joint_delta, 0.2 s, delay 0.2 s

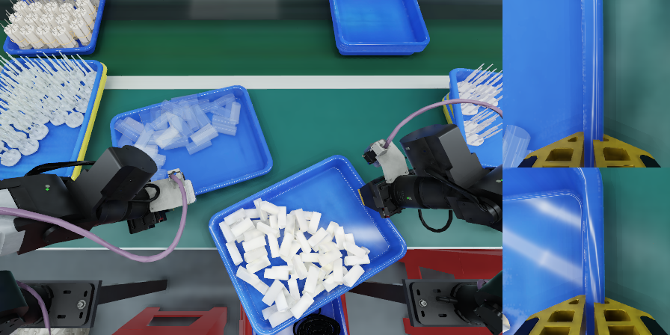R joints 32 75 30 -21 -9 9, 209 -240 32, 25 34 -91, 44 -87 -20, 4. L joints -50 83 35 -17 -2 26, 196 176 31, 30 -31 -90, -94 -28 -21, 4. Camera 57 1 565, 36 0 -93, 0 -100 0

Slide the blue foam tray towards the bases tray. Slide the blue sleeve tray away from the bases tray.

R590460481518584683496 L622507519488597715496
